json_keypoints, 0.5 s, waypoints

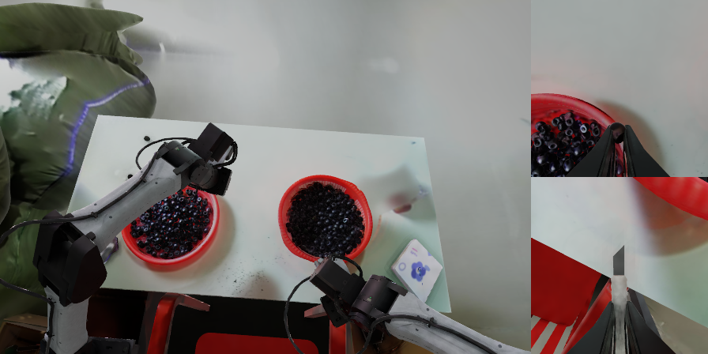R 156 -185 71, 13 4 -99, 51 -86 4, 11. L 419 129 103, 28 -12 -95, -27 -96 4, 11. Camera 58 -12 909, 43 2 -90, 7 -100 1
{"right": {"points": [140.1, -189.3, 190.3, 147.8, -171.6, 70.8, 163.9, -198.3, 72.0]}, "left": {"points": [384.6, 143.0, 216.9, 414.4, 114.0, 103.3, 422.6, 143.7, 102.0]}}

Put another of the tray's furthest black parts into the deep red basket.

{"right": {"points": [158.6, -251.7, 211.7, 169.7, -233.8, 93.1, 180.9, -250.4, 93.3]}, "left": {"points": [359.4, 87.0, 255.1, 399.8, 44.3, 150.0, 409.2, 61.8, 148.4]}}
